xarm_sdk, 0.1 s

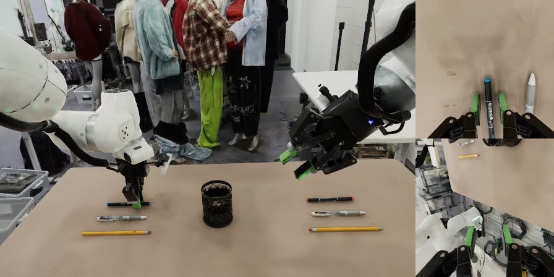R 349 -179 262, -1 74 -67, 0 -67 -74, 36. L 575 216 15, 0 0 -100, -100 0 0, 24. Camera -140 -56 555, 90 6 -43, 4 -100 -6
right.set_servo_cartesian([349.3, -179.5, 261.5, -132.0, 0.4, 0.3])
right.set_gripper_position(379)
left.set_servo_cartesian([575.3, 216.3, 15.2, 179.9, 0.2, -90.0])
left.set_gripper_position(259)

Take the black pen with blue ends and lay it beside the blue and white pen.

right.set_servo_cartesian([349.3, -179.5, 261.6, -131.9, 0.3, 0.3])
left.set_servo_cartesian([575.8, 215.5, 22.8, 180.0, 0.2, -90.0])
left.set_gripper_position(261)
